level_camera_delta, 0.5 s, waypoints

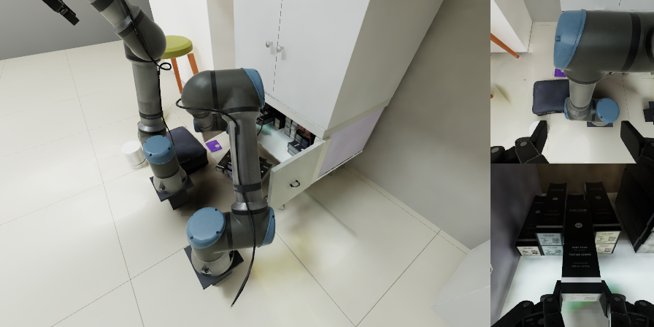R 86 724 1064, 61 66 43, 57 0 -82, 46. L -496 148 735, 41 87 28, 57 0 -83, 87. Camera 938, 0 71 70, 100 0 0

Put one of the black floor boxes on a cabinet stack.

R560505542500500500459 L500500500
